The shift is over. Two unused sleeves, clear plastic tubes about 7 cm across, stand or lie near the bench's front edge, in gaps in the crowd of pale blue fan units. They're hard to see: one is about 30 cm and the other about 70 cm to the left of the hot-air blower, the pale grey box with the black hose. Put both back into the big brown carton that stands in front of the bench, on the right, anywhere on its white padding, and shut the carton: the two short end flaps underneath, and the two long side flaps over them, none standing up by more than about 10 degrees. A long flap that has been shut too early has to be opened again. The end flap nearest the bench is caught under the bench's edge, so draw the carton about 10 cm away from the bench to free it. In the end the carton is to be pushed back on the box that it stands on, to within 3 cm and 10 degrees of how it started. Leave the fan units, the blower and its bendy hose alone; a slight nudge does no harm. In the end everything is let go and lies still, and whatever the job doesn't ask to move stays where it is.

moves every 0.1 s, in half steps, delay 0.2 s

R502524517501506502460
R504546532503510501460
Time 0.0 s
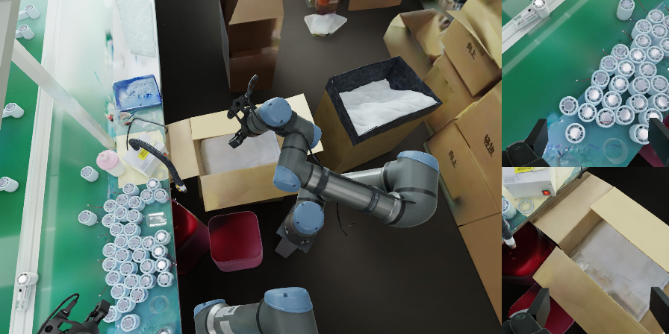C567 R484738385463588528558498582088 L379738235461587529559499581087

R507584560505520502460
R506602574505524502460
R510620586505528502460
R509618584505528502460
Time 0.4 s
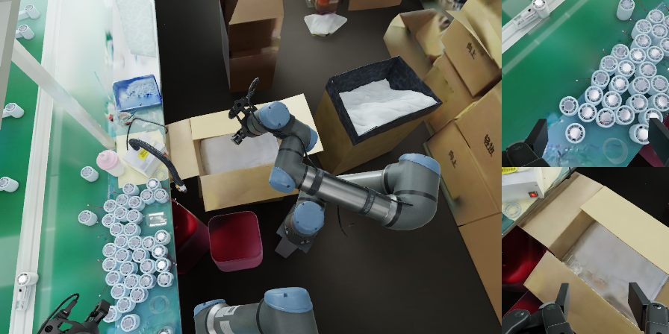C567 R484748392464587533564497577051 L379738235461587529559499581087

R509622584506528503470
R509620584506528503485
R510620586506528503495
R510620586507528501500
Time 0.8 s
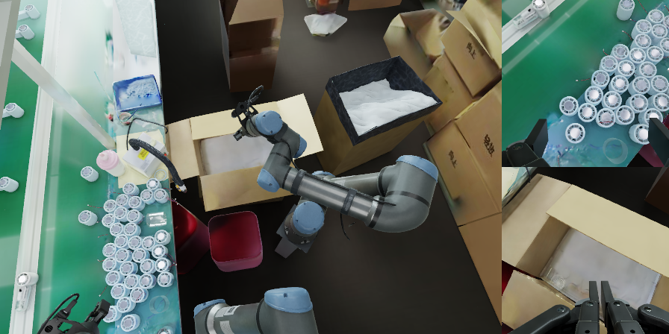C567 R486767405469586541575496566006 L379738235461587529559499581087

R510622586507528501500
R511622585505528502500
R511620585506530503500
R510620583506528503500
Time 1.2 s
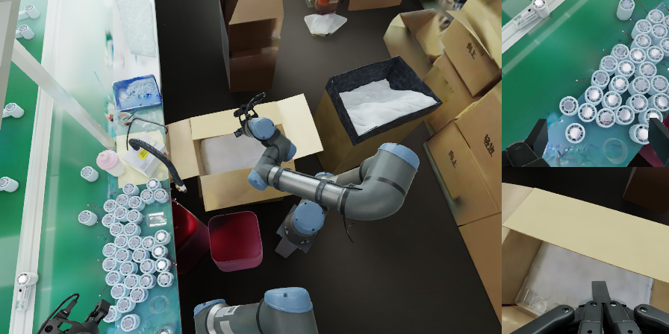C567 R487792423477583551587494549000 L379738235461587529559499581087

R510626570505524502500
R511634558504522503500
R512642530503514501500
R510644510503510501500
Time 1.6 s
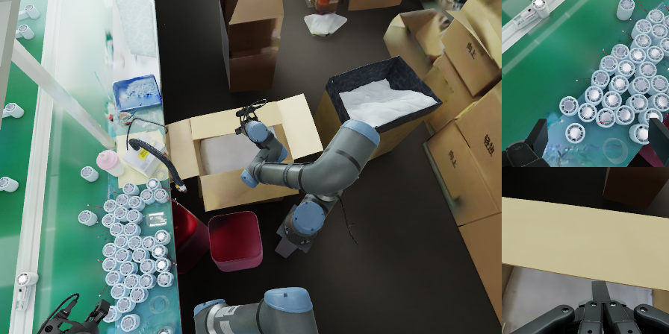C567 R489811436483581556593495536000 L379738235461587529559499581087

R508638502
R503630510
R494596544
R486566571
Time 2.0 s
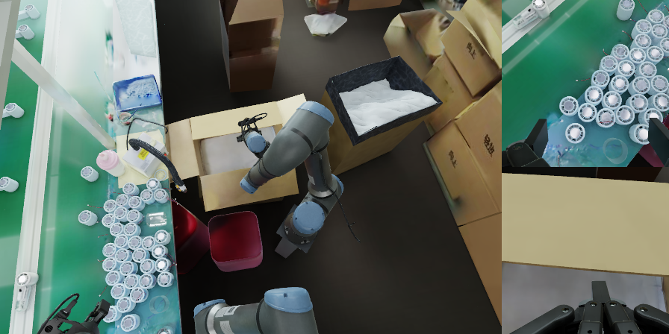C567 R491837439487580559596495528000 L379738235461587529559499581087

R483500582
R484458568
R485414553
R485404549
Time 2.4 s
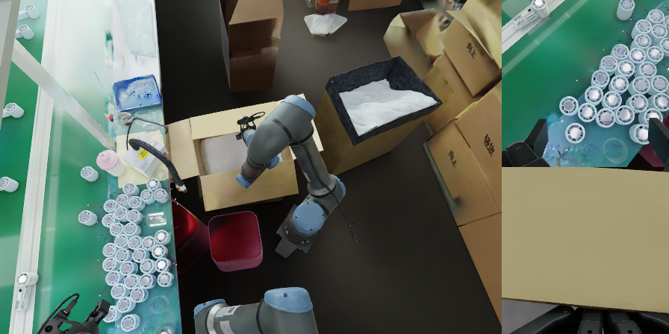C567 R489849451487580559596494528000 L379738235461587529559499581087

R484400554
R481402567498500501500
R476410587496496497500
R476418599495494496500
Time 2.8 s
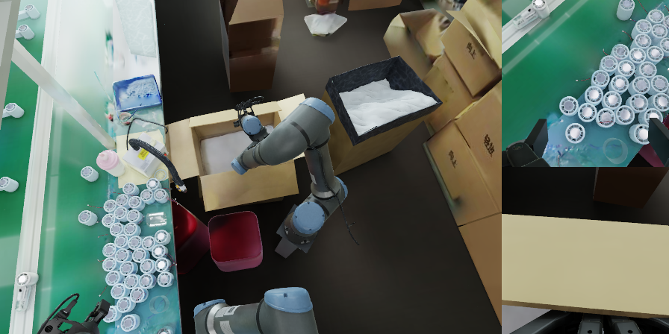C567 R487835459487580559596494528000 L379738235461587529559499581087

R472440613494488492500
R473458619491484487500
R474486625485476481500
R474500625483470477500
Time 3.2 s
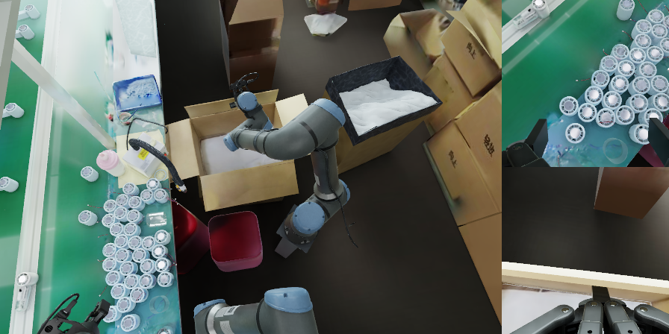C567 R482819479488583555594492533000 L379738235461587529559499581087

R475520615481466478500
R479532604481464478500
R484540581481468481500
R487540568482472483500
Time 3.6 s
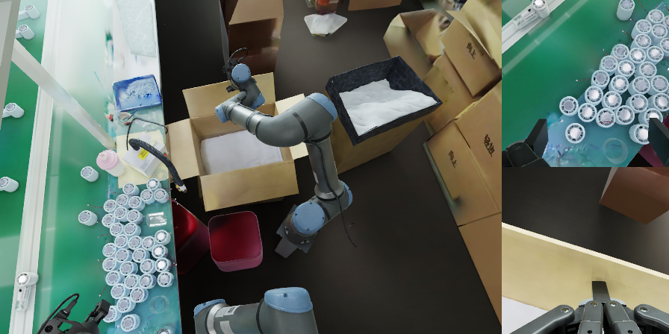C567 R477818498490589545586485549000 L379738235461587529559499581087

R493526538488486490500
R498512517495494496500
hold
hold
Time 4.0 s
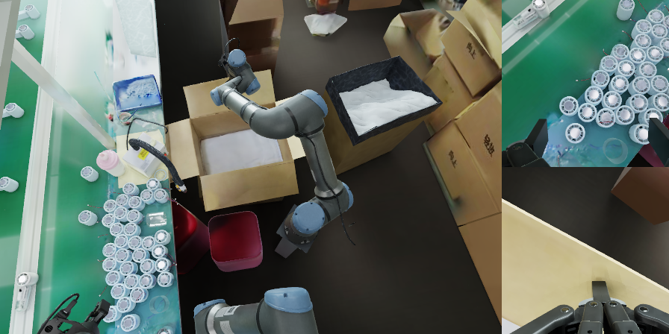C567 R475825511493594533574483565000 L379738235461587529559499581087

hold
hold
R505484475499496498540
R511470449498494496540
R516450407495490496540
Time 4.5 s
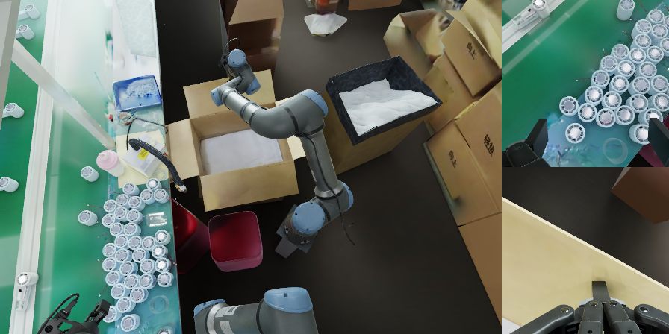C567 R475825511493594533574483565001 L379738235461587529559499581087

R518442386495488496540
R510450363494484494540
R502464356494484494540
R493478352494484494537
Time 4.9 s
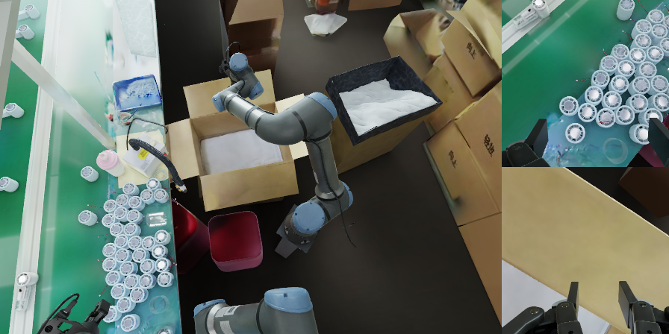C567 R478818494494595530569482570045 L379738235461587529559499581087

R491482353494486494525
R491486353496486493512
R491486353496486493500
R491486353494486494500
